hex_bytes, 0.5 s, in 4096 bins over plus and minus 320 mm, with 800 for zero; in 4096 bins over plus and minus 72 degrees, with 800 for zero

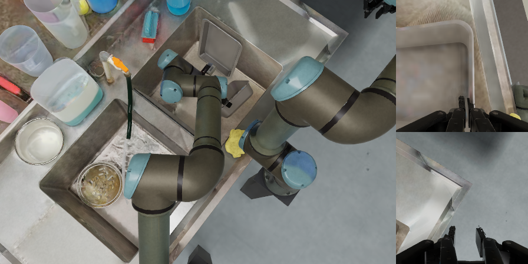R 566 998 618, 0 100 0, 99 0 -15, 31. L 118 1288 403, 74 57 -35, 36 -78 -51, 5. Camera 1575, 0 98 22, 100 0 0

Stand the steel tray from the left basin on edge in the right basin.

800800800800800800A4A83373493D7BB834718FFF
